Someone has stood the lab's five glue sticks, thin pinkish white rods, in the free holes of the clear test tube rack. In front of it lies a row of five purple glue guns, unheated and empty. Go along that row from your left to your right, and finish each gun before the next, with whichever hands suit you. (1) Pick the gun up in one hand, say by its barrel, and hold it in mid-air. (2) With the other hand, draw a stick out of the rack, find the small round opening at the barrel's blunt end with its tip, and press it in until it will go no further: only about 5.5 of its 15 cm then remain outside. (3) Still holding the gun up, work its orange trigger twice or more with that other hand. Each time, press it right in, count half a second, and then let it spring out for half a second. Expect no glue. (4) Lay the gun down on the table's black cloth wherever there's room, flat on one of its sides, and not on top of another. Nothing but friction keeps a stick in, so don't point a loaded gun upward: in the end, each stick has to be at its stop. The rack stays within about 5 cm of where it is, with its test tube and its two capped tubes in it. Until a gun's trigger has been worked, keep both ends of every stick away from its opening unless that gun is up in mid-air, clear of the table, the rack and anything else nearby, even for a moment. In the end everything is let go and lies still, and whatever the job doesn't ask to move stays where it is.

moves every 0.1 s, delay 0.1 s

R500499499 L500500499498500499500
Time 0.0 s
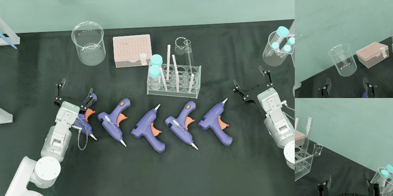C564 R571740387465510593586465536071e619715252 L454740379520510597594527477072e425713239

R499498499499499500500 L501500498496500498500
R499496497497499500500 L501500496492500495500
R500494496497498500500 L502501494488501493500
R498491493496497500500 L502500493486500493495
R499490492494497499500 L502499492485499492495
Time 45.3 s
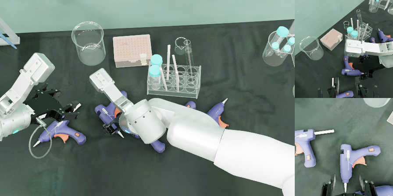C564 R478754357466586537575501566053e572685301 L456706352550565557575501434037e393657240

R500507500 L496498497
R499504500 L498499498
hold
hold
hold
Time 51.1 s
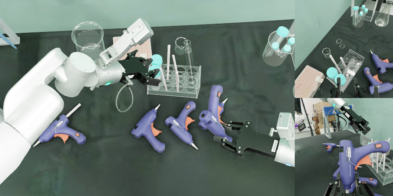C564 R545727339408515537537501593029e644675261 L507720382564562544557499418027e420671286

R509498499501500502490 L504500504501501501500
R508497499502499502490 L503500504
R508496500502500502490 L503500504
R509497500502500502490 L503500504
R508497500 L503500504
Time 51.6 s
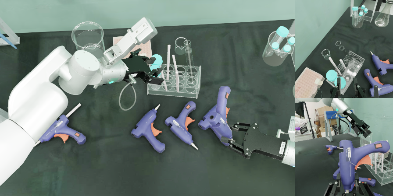C564 R549726338407510536536500593029e644675259 L509720383565562544556500417027e421671287

R505499501 L501499503
R502498501 L500499502
R501498501 L500499502
R501498501 L499499502
R500498501 L499499502
R500498501
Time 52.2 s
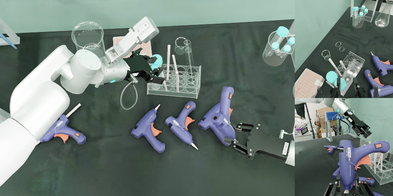C564 R550726338407510536536500593029e645675259 L509720383564562544556500417027e422672288

R500498501
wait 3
L503505501500501499500
L505510502501501498500
L507521503500500497500
L509529503500500497500
L509529502
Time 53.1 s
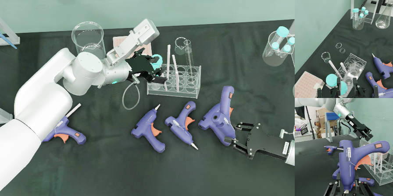C564 R550726338407510536536500593029e645675259 L512726386567559545556500417027e425674289

L507524501
L504516501
L502511500
L500506500500500499473
L500503500500500499473
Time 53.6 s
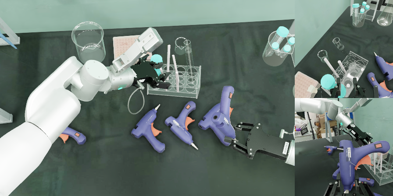C564 R550726338407510536536500593029e645675259 L514732386568558545556500417015e428678290

L500503499499500500485
L500502499499500500495
L500502499499500500495
L500502499499500500495
L500499499
L501495500
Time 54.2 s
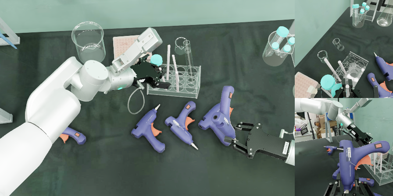C564 R550726338407509536536500593029e645675259 L514732387568558545556499417006e428677290

L502482500
L503469501
L503452503
L502445503
L501439503
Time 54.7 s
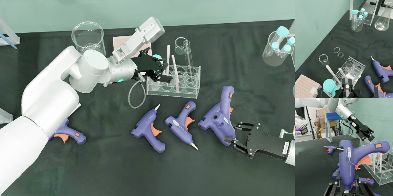C564 R550726338407509536536500593029e645675259 L515718386567560544556498417006e426672291

L501438502
L501439499e496485501
L502442496e496487500
L504451484503502497495
L506457474504503495495
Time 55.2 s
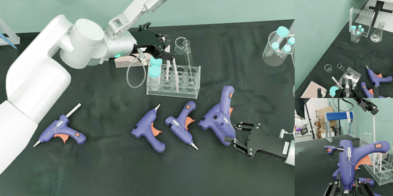C564 R550726338407509536536500593029e645675259 L516691384569558544555498416006e423665290

L505472468504504495495
L506482466504504495495
L506487465503504495495
L507487464503504495495
L506487465503503495495
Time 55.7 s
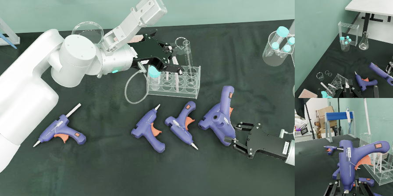C564 R550726338407509536536500593029e645675259 L519681367576549543550499413006e415666283

L506487464503504495495
L504491478502503496495
L504492478502502496495
L505489471502502496495
L506488465503504495495
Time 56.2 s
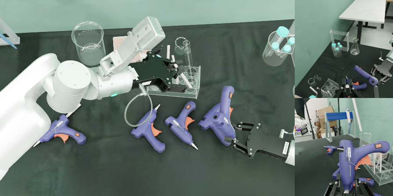C564 R550726338407509536536500593029e645675259 L521676353581542541546499411006e409669276

L503492478502503497495e494507489
L504497481501502498495e496508491
L507496480502502497495
L507497479502502497495
L505497484501501497495
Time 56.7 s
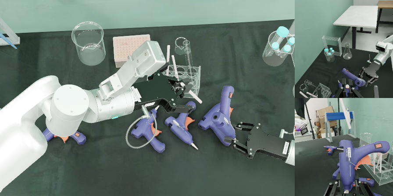C564 R550726338407509536536500593029e645675259 L524673342584537539542500409006e406671271

L505501488
L505504492
L505504493501501499495
L505503494
L504504495
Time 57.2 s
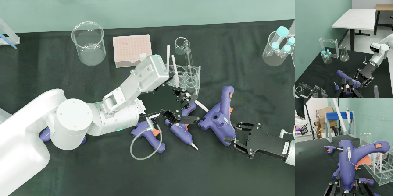C564 R550726338407509536536500593029e645675259 L527675338586534539541500409006e406673270

L504504496
L505505497
L504503498
L502501498
hold
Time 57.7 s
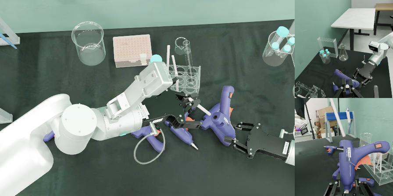C564 R550726338407509536536500593029e645675259 L528677337586534539541500409006e406674270

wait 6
L501500501
L503501501
L505502501
L505504501499500501495
L504504501
L504502501
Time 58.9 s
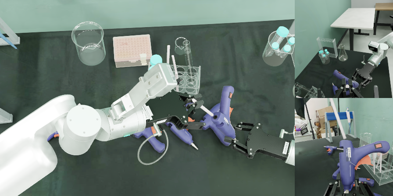C564 R550726338407509536536500593029e645675259 L530678337585535538541500409006e407675271

L503502501
L503504500
L503502499
L502501498
L502500497499501500495
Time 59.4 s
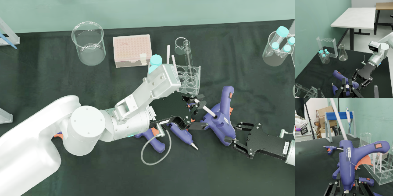C564 R550726338407510536536500593029e645675259 L531679337585535539541501409006e408675272

L501500497498502499495
L498502504492505496495
L494503514487506493495
L493504518486506493495
L494504516489505494495
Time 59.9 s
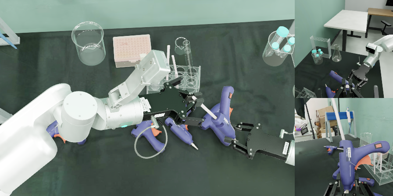C564 R550726338407510536536500593029e645675259 L529680340591532526533484407006e409675273

L495504513491504495495
L498503508494503497495
L499503507495502497495
L499503506495502497495
L498503507495502497495
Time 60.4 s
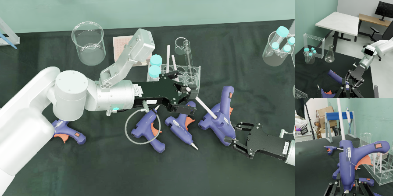C564 R550726338407509536536500593029e645675259 L528681344594529518526472408006e411676276

L499503507495503497495
L499503507495503497495
L499502507495502498495
L499501504
hold
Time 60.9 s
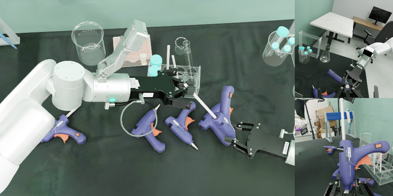C564 R550726338407509536536500593029e645675259 L527683347596526512521464409006e413677278

hold
hold
L502502501
L503505500
L508512498
L512518496
